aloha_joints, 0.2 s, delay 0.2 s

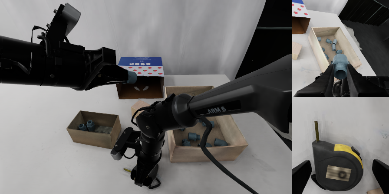R joints 50 107 -57 5 40 -20, 191 -26 24, 3 7 -100, 94 -35 0, 96. L joints -38 61 -55 -13 26 -24, 228 32 325, 55 -69 -47, -44 -72 53, 19. Camera -33 -29 482, 77 1 -63, 1 -100 -1
[-0.661, 1.059, -0.963, -0.226, 0.462, -0.411, 0.19, 0.869, 1.871, -1.002, 0.085, 0.704, -0.345, 0.96]

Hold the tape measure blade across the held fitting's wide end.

[-0.661, 1.059, -0.963, -0.226, 0.462, -0.411, 0.00, 0.868, 1.874, -1.000, 0.096, 0.702, -0.344, 0.56]
